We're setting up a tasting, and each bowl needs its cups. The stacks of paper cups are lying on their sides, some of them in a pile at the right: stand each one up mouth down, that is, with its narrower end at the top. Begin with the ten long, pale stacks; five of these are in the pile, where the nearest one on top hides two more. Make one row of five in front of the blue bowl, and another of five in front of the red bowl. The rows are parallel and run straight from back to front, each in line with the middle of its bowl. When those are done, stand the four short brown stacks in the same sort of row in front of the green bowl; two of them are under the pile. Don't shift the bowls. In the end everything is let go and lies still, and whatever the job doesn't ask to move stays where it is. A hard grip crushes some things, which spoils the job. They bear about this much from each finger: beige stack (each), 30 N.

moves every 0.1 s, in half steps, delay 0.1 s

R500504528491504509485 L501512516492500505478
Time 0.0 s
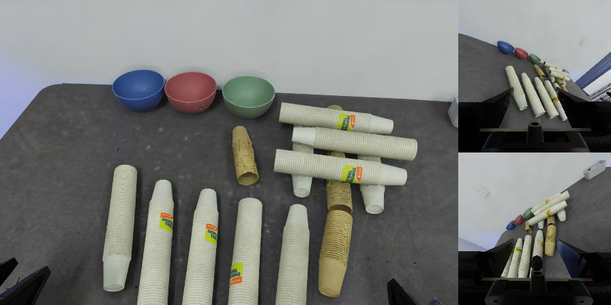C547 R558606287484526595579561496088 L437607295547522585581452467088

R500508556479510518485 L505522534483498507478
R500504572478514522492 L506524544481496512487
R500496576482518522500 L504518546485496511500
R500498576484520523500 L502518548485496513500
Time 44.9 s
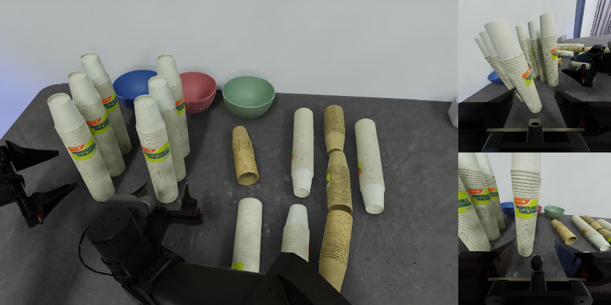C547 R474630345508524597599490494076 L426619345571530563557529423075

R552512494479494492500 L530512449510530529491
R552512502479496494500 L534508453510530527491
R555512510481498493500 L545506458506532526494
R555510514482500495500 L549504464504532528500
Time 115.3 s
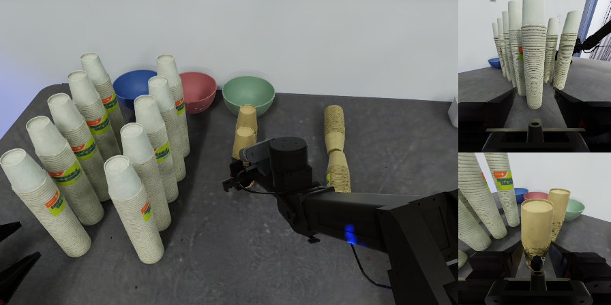C547 R508636372456538581588500548046 L416630317569511571572500430076

R500518500
R500518498
R500518498
R500518498
R500518498
R502518498
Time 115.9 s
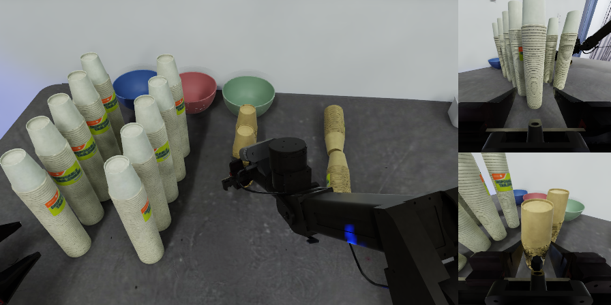C547 R508636373456537582588500547046 L416630317569511571572500430076

R502516496
R502516496
R502516496496500498532
R502514496498500498532
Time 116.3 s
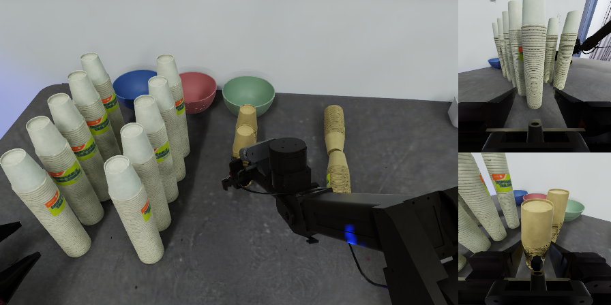C547 R508638373456539581588501547056 L416630317569511571572500430076

R500504498500500498520
R499474508508500501500
R499472510508500503500
R499478508506500502500
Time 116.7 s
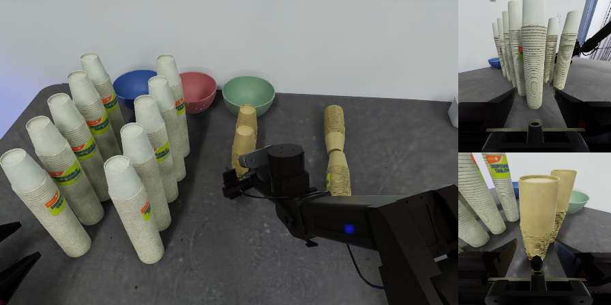C547 R509641372457541580588501547076 L416630317569511571572500430076

R500486504
R520492480
R539494459496498498500
R561494463488498499500
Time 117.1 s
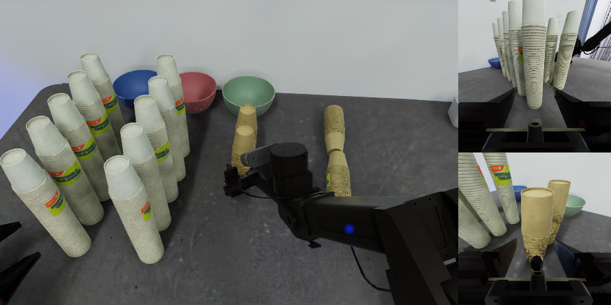C547 R512638368457541580588501547076 L416630317569511571572500430076

R570496472482500499500
R564506477480500500500
R562510495480504500500
R563508513480508500500
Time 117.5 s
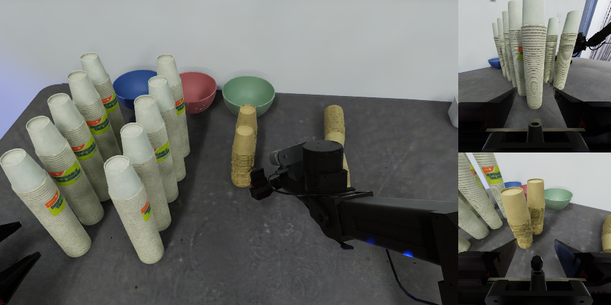C547 R525637366458548577589506545076 L416630317569511571572500430076

R568502523480512502500
R565500529480516504500
R561504533480518504500
R559508533480520504500
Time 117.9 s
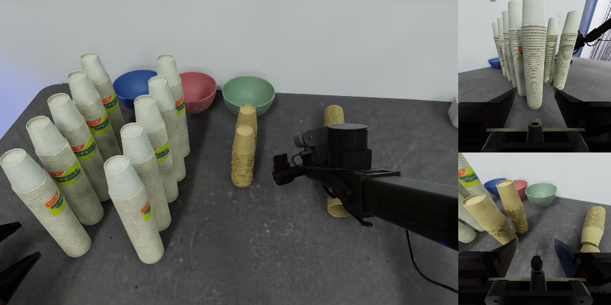C547 R537634373465555576593510535076 L416630317569511571572500430076

R561508535482522503493
R563508537482522505493
R555508532484520505493
R557510532483520507500
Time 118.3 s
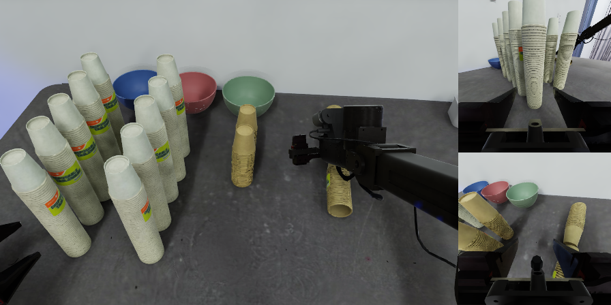C547 R549633380474560576596515522069 L416630317569511571572500430076

R559512535483522511500
R567512537483524513500
R544514519487516509500
R541512517489518509500
